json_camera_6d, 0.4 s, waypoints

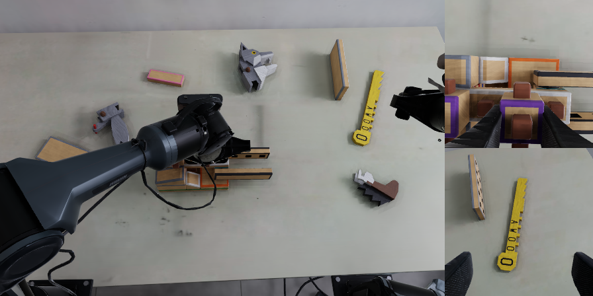R 372 -80 588, 15 -29 94, 97 23 -8, 80. L -33 12 667, -4 19 98, 100 -3 5, 31. Camera 717, 2 -44 -90
{"right": {"position": [0.372, -0.080, 0.588], "rotation": [0.198, -0.928, -0.317, 0.969, 0.235, -0.082], "gripper": 0.080}, "left": {"position": [-0.033, 0.012, 0.667], "rotation": [-0.035, -0.981, 0.189, 0.999, -0.026, 0.048], "gripper": 0.031}}

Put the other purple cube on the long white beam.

{"right": {"position": [0.372, -0.080, 0.588], "rotation": [0.201, -0.926, -0.318, 0.969, 0.236, -0.078], "gripper": 0.082}, "left": {"position": [-0.039, 0.024, 0.680], "rotation": [-0.028, -0.975, 0.220, 0.997, -0.010, 0.081], "gripper": 0.000}}
